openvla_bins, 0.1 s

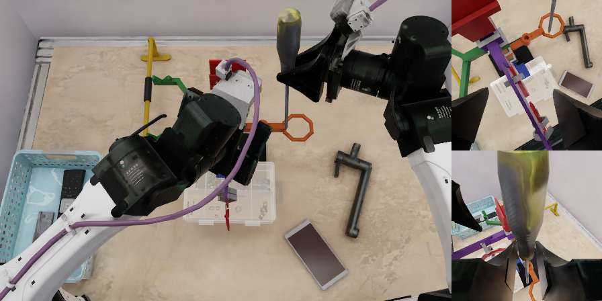R 103 -133 675, -89 -33 30, 44 -79 43, 25. L 4 -16 702, 40 -35 85, 86 46 -22, 88. Camera 983, -2 -40 -92

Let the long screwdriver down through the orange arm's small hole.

123 129 130 130 125 124 1 128 128 128 128 128 128 255
